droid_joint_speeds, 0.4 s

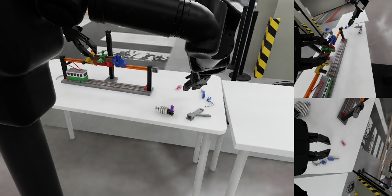R joints -38 -75 70 -79 -67 12 11, 537 -499 75, 69 15 -71, 31 -94 11, 18. L joints -81 36 -93 -77 -28 -37 -30, 552 22 212, 23 -57 -79, 4 81 -58, 22. Camera -420 -484 559, 84 19 -50, 22 -98 1

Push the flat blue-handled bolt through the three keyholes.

[0.01, 0.33, -0.22, 0.71, -0.24, 0.12, 0.09, 0.77, 0.00, 0.00, 0.00, 0.00, 0.00, 0.00, 0.00, 0.74]
